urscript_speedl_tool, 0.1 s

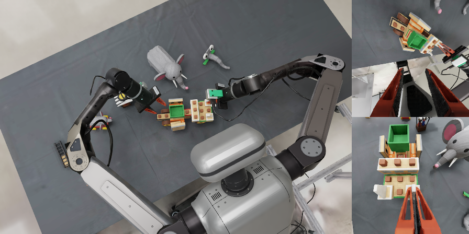R 146 1135 309, -65 76 -5, -7 1 100, 5. L -68 1014 247, 53 82 -20, 75 -34 57, 42. Camera 1281, 0 98 21, 100 0 0

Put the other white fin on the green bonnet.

speedl(in_tool([-0.018, 0.001, 0.013, -0.02, -0.07, 0.08]), a=5) # right
rq_move(255) # right
speedl(in_tool([0.000, 0.000, 0.000, 0.00, 0.00, 0.00]), a=5) # left
rq_move(143) # left
